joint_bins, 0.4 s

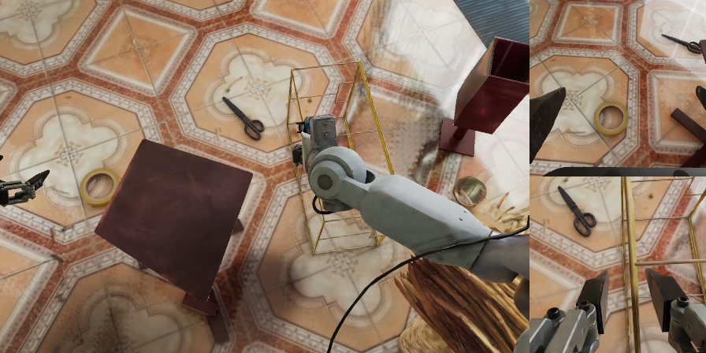R joints -17 57 -39 88 93 -26 52, 615 -118 243, 62 4 -79, 6 -100 0, 33. L joints 69 -40 -48 -92 -29 36 42, 543 439 386, 75 -34 -57, -39 -92 3, 101. Camera 103 17 1198, 42 -3 -91, -8 -100 0

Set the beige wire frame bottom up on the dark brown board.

136 130 115 118 132 136 122 80 128 128 128 128 128 128 128 255
